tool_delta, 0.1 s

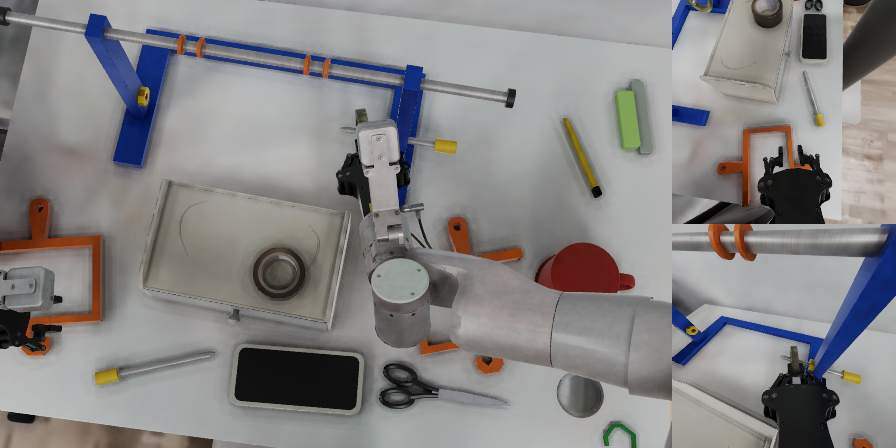R 39 1027 370, -12 49 86, 99 -2 14, 12. L -351 1048 165, 50 86 4, 6 2 -100, 28. Camera 1100, 0 97 26, 100 0 0

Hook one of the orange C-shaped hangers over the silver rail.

R498502499500500500488 L500500500500500500500
